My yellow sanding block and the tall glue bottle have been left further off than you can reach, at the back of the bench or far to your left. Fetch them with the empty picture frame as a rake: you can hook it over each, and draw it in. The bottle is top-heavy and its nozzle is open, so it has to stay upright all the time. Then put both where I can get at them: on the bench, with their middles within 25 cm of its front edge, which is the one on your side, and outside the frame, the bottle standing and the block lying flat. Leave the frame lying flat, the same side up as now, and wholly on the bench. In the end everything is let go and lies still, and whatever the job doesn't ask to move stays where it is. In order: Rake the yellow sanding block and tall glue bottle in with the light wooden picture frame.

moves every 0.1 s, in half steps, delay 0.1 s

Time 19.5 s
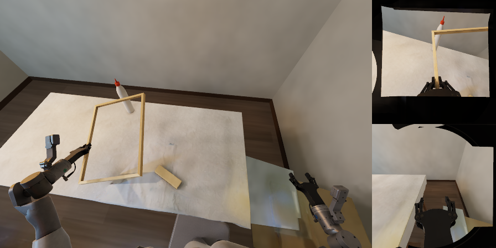C557 R637683299499526597600504500072e591711188 L375672334508551586596474507012e403664211

L481470564504476498490e491482543
L479478564500474500490
L485482565502476500490
L489480569504476500490
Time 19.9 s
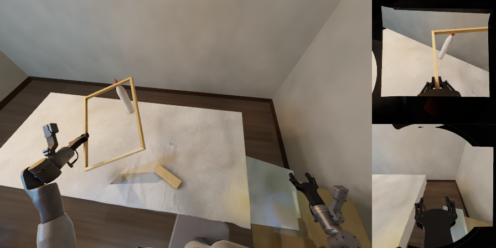C557 R637683299499526597600504500072e591711188 L370666346492549587593471524012e402662221

L493490571502474500490
L495496571500472500490
L501500542498484502490
L503504536498488502490
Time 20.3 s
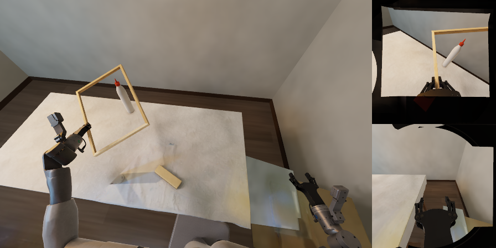C557 R637683299499526597600504500072e591711188 L368665359477548585586470541012e401657230

L501506540500484500490
L505506542498484502490
L504504526498490502490
L504508520498492504490
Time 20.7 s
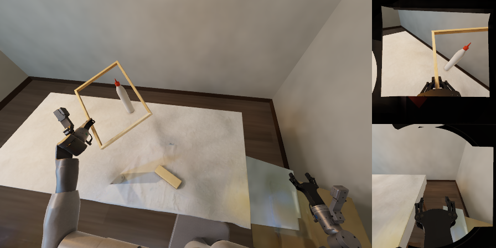C557 R637683299499526597600504500072e591711188 L368666366468548581582470550012e401651236

L504510520498492502490
L508508519498494502490
L503504516498494502490
L503506514498494502490
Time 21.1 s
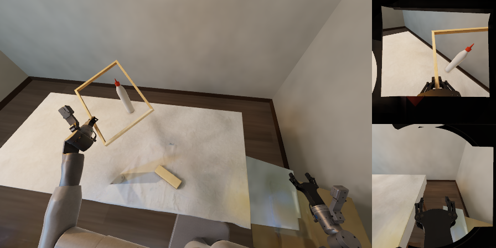C557 R637683299499526597600504500072e591711188 L369667370463549579579471554012e401647239

L503506514498494502490
L503506514498494502490
L503504512
L500502506
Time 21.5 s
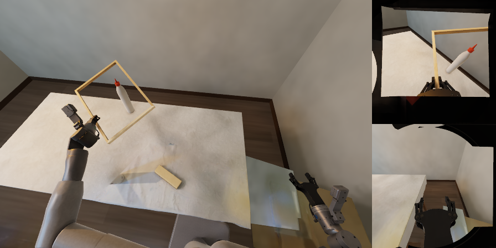C557 R637683299499526597600504500072e591711188 L370669372460550577577472558012e402643242

hold
hold
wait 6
L502520500498498500490
L504542498494496500490
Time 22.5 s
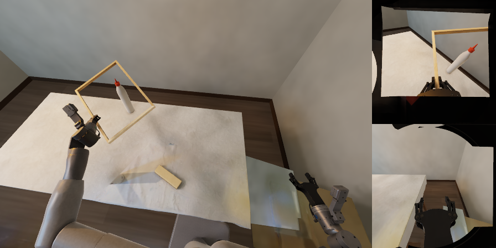C557 R637683299499526597600504500072e591711188 L369669373459549577577473558012e402642243

L503566492490498503490
L503572490488500505490
L503576490488500505490
L503576492488500505490
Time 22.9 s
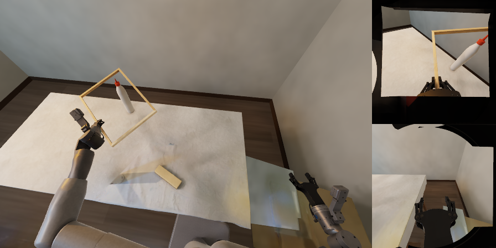C557 R637683299499526597600504500072e591711188 L370681372457553573576478561012e402642244

L501576492488500505490
L499576490486498505490
L499576490486498505490
L500574494488500505490
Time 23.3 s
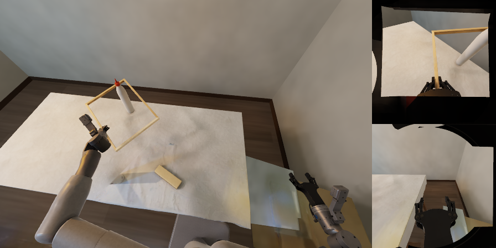C557 R637683299499526597600504500072e591711188 L370696370455557569576485563012e404639247

L497576492488500505490
L497576492488500507490
L498576494488500507490
L498576494490500505490
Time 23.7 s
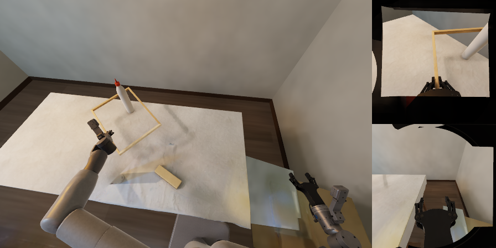C557 R637683299499526597600504500072e591711188 L371710370453560565577491564012e407637254

L495576492490500505490
L495576492490500505490
L495572492490500505490
L493568488492500505490
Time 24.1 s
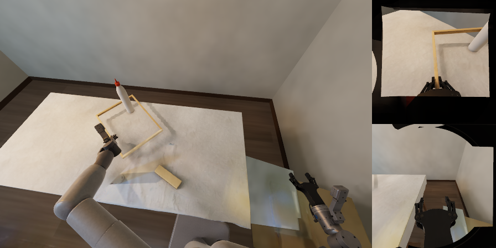C557 R637683299499526597600504500072e591711188 L371725370452562562577497564012e412638262

L488544479
L484522469
L483508463498498500490
L485504463
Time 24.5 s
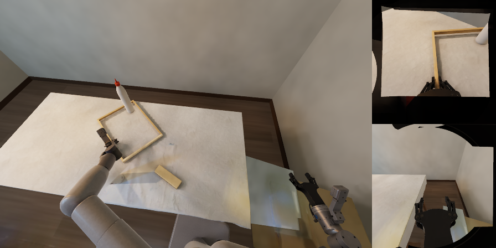C557 R637683299499526597600504500072e591711188 L368732365450563560577500564012e412640263

L487500465
L485502463500496498490
L487502461
L487502463
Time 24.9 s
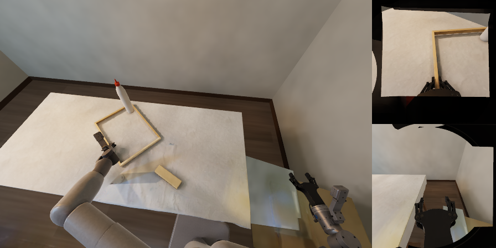C557 R637683299499526597600504500072e591711188 L366732359450563559577500564012e408640257

L483504457
L480504451500496500490
L478504444
L477504438500496498490
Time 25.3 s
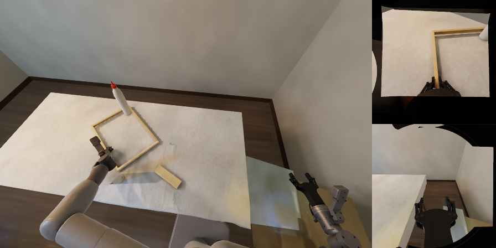C557 R637683299499526597600504500072e591711188 L363732351449563559576500565012e404642248

L477502438500494498490
L479502437500494498490
L479500437e490540419
L479502435e494540418
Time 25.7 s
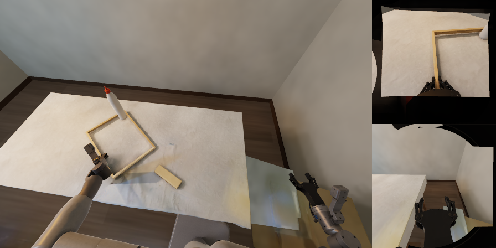C557 R637683299499526597600504500072e591711188 L358732339448563558575501566012e400647233

L479502437502494496490
L477500440502494498490
L477500438
L477502436
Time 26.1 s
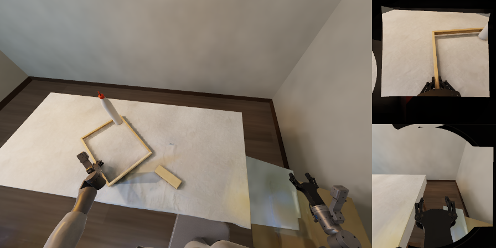C557 R637683299499526597600504500072e591711188 L354732327447563558574500568012e400653219

L477502434498496498490
L477500434e513524437
L475500436e517528436
L477502438502494498490
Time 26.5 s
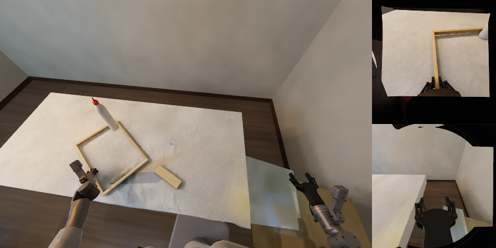C557 R637683299499526597600504500072e591711188 L349732314447563556573501568012e402655207

L477500438
L477498436
L475500434e524518446
L475500436498496500490e528524448
